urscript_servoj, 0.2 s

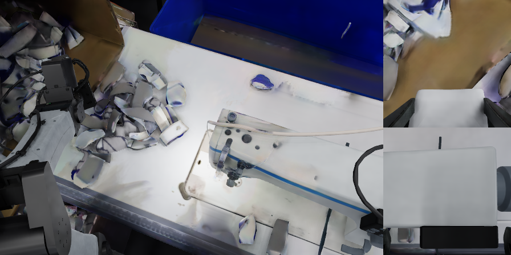R joints -13 77 98 -85 -6 -12, 273 -275 309, 47 0 -89, 1 -100 0, 98. L joints 31 90 52 -9 -11 -8, 341 469 110, 49 51 -71, 69 -72 -4, 58. Camera 46 27 812, 40 15 -90, 36 -93 0
servoj([-0.2337, 1.3392, 1.7178, -1.4750, -0.1118, -0.2133]) # right
rq_move(0) # right
servoj([0.5335, 1.5634, 0.9094, -0.1516, -0.1858, -0.1377]) # left
rq_move(105) # left

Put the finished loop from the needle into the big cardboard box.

servoj([0.5889, 1.6992, 1.0320, -0.1693, -0.1107, -0.1143]) # left
rq_move(115) # left
